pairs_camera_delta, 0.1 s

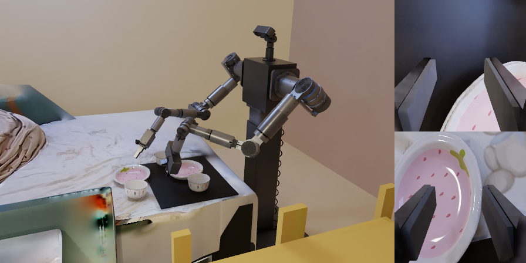R -347 138 1982, -53 82 -19, -6 19 98, 30. L -154 210 1815, -29 70 65, -21 -71 68, 30. Camera 905, 0 -94 -34

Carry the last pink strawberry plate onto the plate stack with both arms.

R: position x=+0 y=+0 z=+0 grip=+1 | L: position x=-21 y=+8 z=+1 rotation rx=-1.3 ry=-10.2 rz=-3.1 grip=+1
